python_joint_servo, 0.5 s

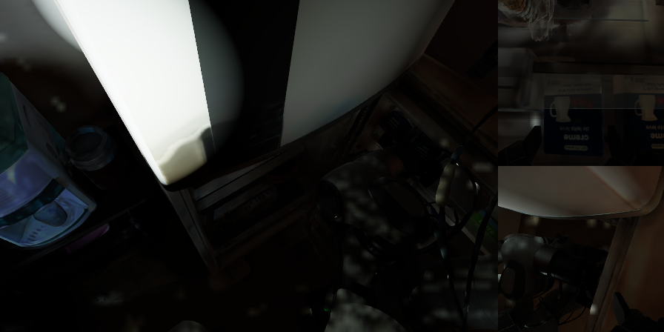R joints 58 -28 -81 -67 12 40 -38, 276 -456 499, -14 64 -75, 42 -65 -63, 89. L joints 27 -35 -89 -115 -123 153 -86, 246 -450 308, 23 -91 -34, 97 25 0, 78. Camera 16 62 906, 46 -16 -87, -33 -95 0
right.servo_j([1.005, -0.481, -1.409, -1.166, 0.212, 0.706, -0.657])
right.gripper.move(0.089)
left.servo_j([0.465, -0.614, -1.553, -2.006, -2.148, 2.677, -1.493])
left.gripper.move(0.078)

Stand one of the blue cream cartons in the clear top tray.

left.servo_j([0.462, -0.654, -1.544, -2.048, -2.409, 2.601, -1.276])
